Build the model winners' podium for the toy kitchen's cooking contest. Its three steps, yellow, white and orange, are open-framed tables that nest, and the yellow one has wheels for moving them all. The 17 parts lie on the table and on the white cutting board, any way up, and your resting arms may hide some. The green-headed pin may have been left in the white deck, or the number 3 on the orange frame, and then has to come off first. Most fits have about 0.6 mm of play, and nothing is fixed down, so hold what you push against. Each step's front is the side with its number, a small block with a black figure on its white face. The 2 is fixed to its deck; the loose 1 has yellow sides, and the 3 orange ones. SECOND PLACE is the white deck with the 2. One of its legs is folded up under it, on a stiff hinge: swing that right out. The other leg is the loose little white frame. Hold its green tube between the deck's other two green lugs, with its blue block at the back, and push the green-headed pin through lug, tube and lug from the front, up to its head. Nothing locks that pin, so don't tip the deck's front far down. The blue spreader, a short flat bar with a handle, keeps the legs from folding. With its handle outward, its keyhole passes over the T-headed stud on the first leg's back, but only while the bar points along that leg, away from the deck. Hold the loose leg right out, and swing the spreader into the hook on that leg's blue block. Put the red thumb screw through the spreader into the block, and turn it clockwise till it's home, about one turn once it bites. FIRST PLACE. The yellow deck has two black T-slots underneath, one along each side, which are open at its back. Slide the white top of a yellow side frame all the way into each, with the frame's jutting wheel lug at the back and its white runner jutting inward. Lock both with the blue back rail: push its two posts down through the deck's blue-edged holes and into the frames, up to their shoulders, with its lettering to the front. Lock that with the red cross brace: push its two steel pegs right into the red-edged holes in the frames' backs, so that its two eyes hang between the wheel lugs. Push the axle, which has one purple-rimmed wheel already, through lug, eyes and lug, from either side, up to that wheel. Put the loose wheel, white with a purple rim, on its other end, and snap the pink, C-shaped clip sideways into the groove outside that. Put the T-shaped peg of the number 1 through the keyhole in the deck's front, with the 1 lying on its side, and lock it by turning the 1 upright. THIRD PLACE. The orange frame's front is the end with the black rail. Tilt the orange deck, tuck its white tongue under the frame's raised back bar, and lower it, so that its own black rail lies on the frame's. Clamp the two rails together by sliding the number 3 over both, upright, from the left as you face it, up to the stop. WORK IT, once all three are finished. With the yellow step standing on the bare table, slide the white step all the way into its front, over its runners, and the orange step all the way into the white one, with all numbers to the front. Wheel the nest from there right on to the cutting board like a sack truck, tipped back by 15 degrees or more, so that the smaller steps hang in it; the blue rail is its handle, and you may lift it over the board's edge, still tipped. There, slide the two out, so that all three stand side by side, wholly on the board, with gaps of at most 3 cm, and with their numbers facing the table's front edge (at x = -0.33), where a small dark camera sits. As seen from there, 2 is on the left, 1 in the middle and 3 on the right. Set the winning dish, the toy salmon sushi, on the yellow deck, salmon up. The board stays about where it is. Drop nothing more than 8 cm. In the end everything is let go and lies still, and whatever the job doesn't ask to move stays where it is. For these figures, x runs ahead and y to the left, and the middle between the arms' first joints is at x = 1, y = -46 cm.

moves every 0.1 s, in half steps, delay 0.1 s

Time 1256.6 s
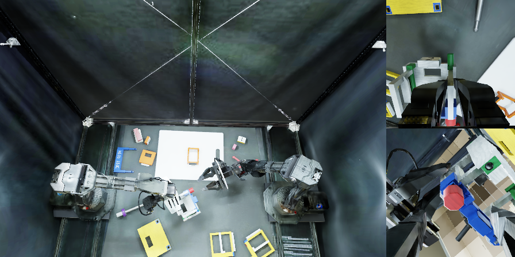C565 R512772314408517466534575444049 L486774295516599496544489411009

R522528549553512527500 L516436392448470453493
R523526542542512521500 L546462393446466456493
R519522536531512515500 L566484396444464457493
R515518520516508505500 L575492417447458460493
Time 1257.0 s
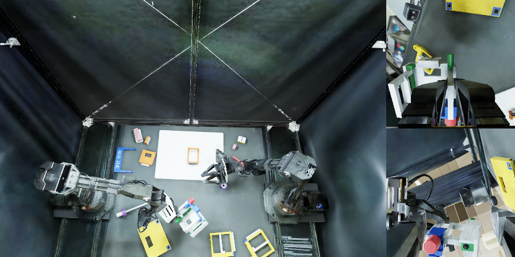C565 R514774321404509475516594471049 L491765277545585474550451428009

R510518510506506499500 L577494434448450463493
R509518505 L568496460451446465493
R507518501 L560496479454442468493
R507518503497502495500 L548502511457436470493
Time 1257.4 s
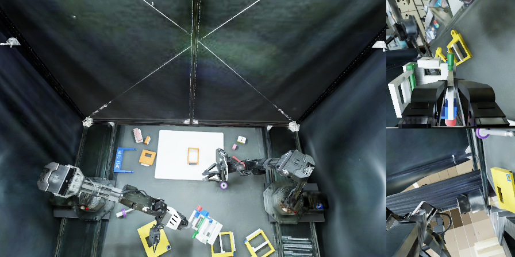C565 R515774323403507478512596476049 L504762267572562468551422463009

R507516501 L536506529463434473493
R506516502 L520512552469428475493
R507518501497502495500 L503520572472422477493
R507516501 L479528589479420478493
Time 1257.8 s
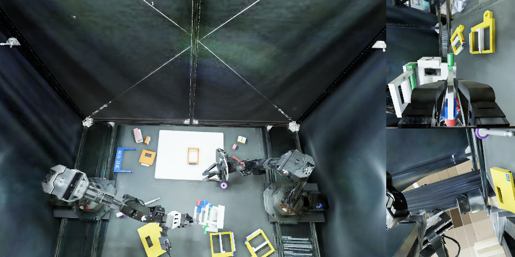C565 R515774323403507478513596476049 L511761272590542490542409502009

R506516502498502496500 L463530596485420480493
R507516501497502495500 L444532604494420482493
R507516501498502493500 L430532608501420483493
R506516502497502495500 L438542599506422479493
